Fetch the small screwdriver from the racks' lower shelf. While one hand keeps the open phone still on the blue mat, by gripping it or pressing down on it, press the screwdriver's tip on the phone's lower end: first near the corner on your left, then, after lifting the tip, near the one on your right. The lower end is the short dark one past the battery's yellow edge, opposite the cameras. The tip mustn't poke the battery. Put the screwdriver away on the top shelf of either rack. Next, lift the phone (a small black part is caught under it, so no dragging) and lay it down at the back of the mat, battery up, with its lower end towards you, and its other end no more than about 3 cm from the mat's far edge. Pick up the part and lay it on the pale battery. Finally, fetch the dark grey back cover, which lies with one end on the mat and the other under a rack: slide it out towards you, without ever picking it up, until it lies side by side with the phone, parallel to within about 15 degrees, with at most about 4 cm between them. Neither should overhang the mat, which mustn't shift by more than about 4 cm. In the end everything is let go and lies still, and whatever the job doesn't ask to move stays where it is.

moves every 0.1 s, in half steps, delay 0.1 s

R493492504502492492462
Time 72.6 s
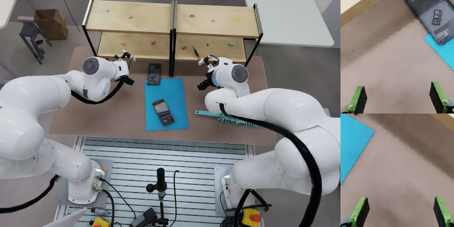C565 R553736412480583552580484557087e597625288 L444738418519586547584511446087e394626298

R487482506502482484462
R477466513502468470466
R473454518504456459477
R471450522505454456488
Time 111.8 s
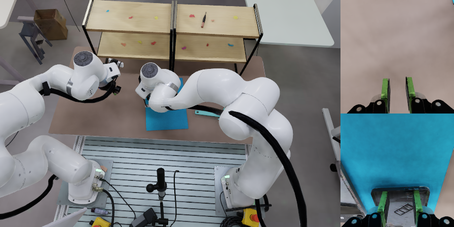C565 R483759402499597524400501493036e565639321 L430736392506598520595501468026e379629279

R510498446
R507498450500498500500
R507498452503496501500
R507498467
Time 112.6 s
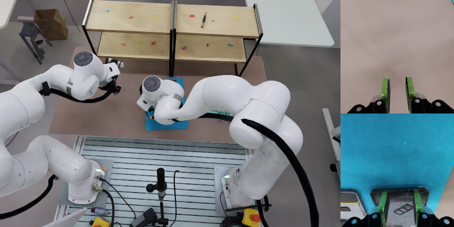C565 R485759389498597524401501490036e569635315 L430736392506598520595501468026e379629279

hold
R501480502500500500540 L500500500500500500540
R501462504500500500540 L500500500500500500540
R519432497499500498540 L500500500500500500540
R539416486497500499537 L500500500500500500540
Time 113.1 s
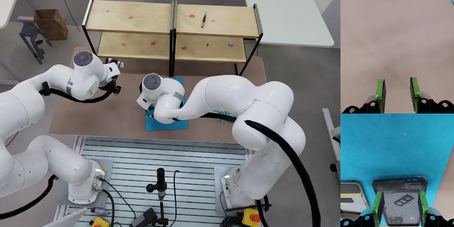C565 R486752390498597525401501490060e573632311 L430736392506598520595501468047e379629279

R555412478498500501527 L500500500500500500540
R560420475498498501516 L500500500500500500531
R544450480499498498506 L500500500500500500521
R526470488 L500500500500500500513
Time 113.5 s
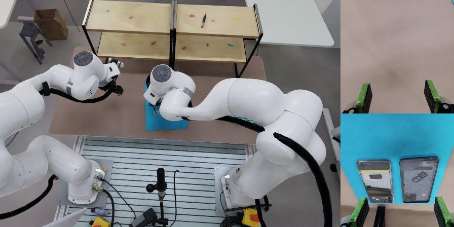C565 R497735386498597524401500489087e584627302 L430736392506598520595501468084e379629279

R507492496
hold
hold
hold
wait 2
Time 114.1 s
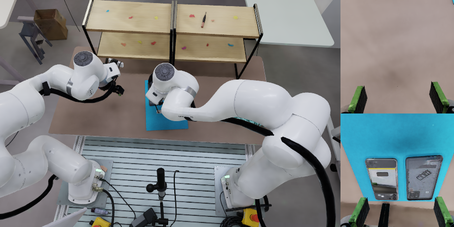C565 R497734385498597524401501489087e586627300 L430736392506598520595501468087e379629279

hold
hold
hold
hold
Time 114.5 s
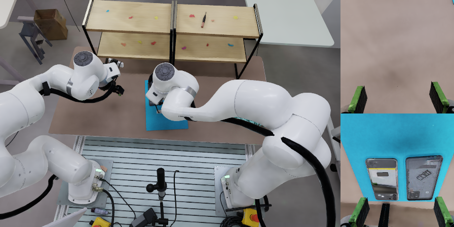C565 R498734385498597524401501489087e586627300 L430736392506598520595501468087e379629279

hold
hold
hold
hold
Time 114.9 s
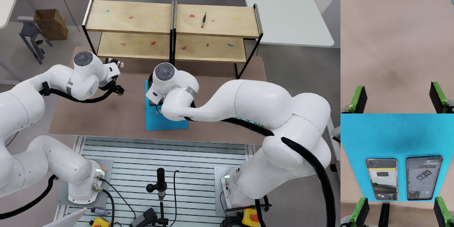C565 R498734385498597524401501489087e586627300 L430736392506598520595501468087e379629279

done
